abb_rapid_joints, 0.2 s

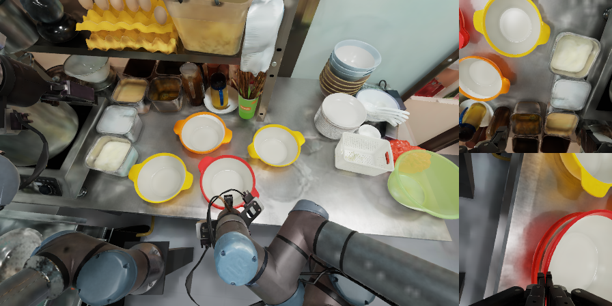R joints 142 -107 147 -150 -108 135, 179 1 119, 44 3 -90, 90 7 44, 3. L joints 72 -125 112 -103 -82 -15, 380 362 426, 48 -1 -88, 0 100 -1, 87. Camera 74 3 769, 44 -1 -90, -1 -100 0
T_ROB_R: MoveAbsJ [141.6,-106.6,147.3,-149.6,-108.3,134.7], vmax, fine, tool0;
T_ROB_R: g_MoveTo 3.2;
T_ROB_L: MoveAbsJ [72.3,-125.4,111.7,-103.5,-81.9,-15.4], vmax, fine, tool0;
T_ROB_L: g_MoveTo 87.0;

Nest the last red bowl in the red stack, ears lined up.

T_ROB_R: MoveAbsJ [141.7,-104.8,148.3,-152.3,-108.4,134.7], vmax, fine, tool0;
T_ROB_R: g_MoveTo 0.0;
